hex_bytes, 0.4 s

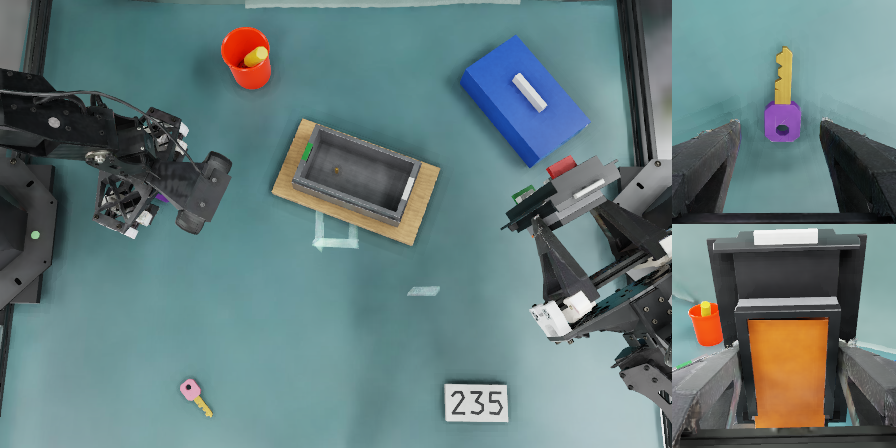R 214 548 129, -50 -1 87, 87 2 50, 48. L -236 750 209, 1 100 0, -39 1 -92, 42. Camera 769, -1 98 21, 100 1 0

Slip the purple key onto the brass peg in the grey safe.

800800800805800804EC97F97FA8387F27E37F95A2
